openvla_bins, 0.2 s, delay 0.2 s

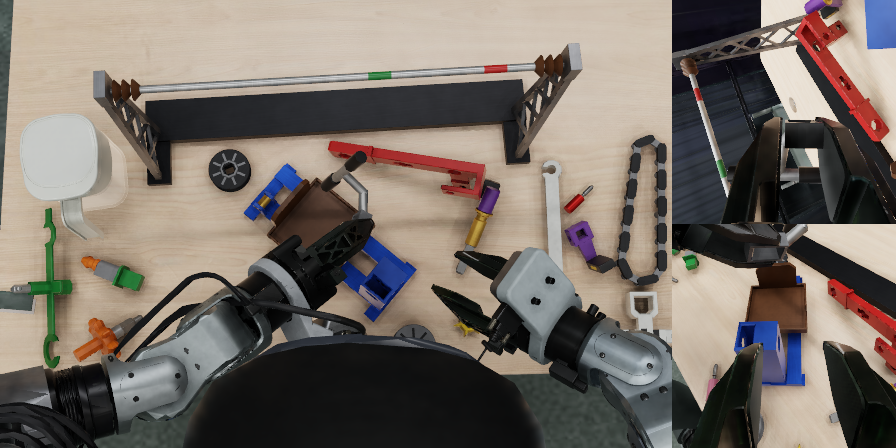R 107 47 680, -74 -40 55, 60 -75 26, 32. L 20 6 686, 69 -50 53, -44 30 85, 18. Camera 821, 0 -18 -98

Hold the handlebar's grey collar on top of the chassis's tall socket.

114 114 132 119 114 124 98 130 131 132 128 124 131 0
